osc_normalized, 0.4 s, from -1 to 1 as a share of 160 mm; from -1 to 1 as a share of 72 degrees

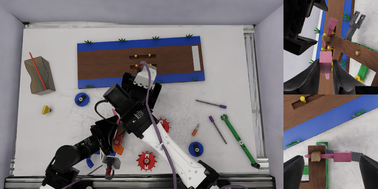R 422 -11 164, 66 -25 -70, -34 -94 1, 75. L 299 79 193, 49 -86 -17, -57 -16 -81, 14. Camera 310 -6 841, 13 -1 -99, 0 -100 1

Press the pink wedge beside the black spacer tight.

[-0.026, 0.033, -0.081, 0.014, -0.005, -0.005, -0.75, 0.000, 0.000, 0.000, 0.000, 0.000, 0.000, 1.00]
